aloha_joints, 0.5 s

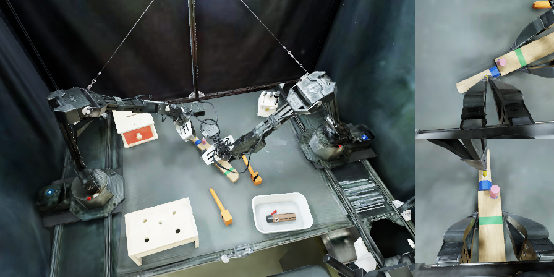R joints 4 29 13 -62 48 112, 98 15 20, 64 31 -71, 45 -89 2, 41. L joints 27 9 28 -24 27 40, 166 64 54, 3 -49 -87, -100 -9 1, 0. Camera -510 150 905, 60 -13 -79, -22 -97 -1
[0.474, 0.150, 0.485, -0.410, 0.464, 0.696, 0.00, 0.078, 0.503, 0.228, -1.076, 0.845, 1.951, 0.69]

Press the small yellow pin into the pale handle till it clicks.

[0.474, 0.160, 0.494, -0.432, 0.445, 0.717, 0.00, 0.078, 0.504, 0.227, -1.076, 0.845, 1.951, 0.42]
